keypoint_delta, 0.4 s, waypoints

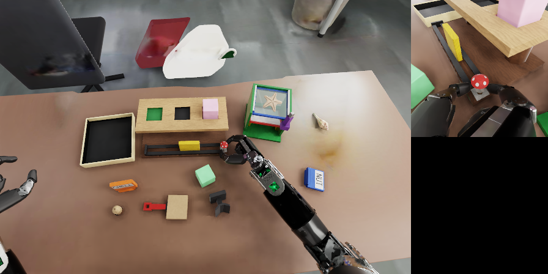R 63 634 295, -76 50 41, 47 0 88, 23, tips 15 26 148, 1 70 144, -6 34 79, -21 38 75, -39 42 75. L -426 463 165, 29 42 86, -75 -46 48, 38, tips -45 14 140, -33 74 137, -20 31 71, -5 35 68, 12 40 69. Camera 667, 0 89 46, 100 0 0

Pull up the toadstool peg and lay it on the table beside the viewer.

R499500501510501519488501479t500505498i500496499m500500500 L500500500503502498497498502t500499500i500500500l500500500
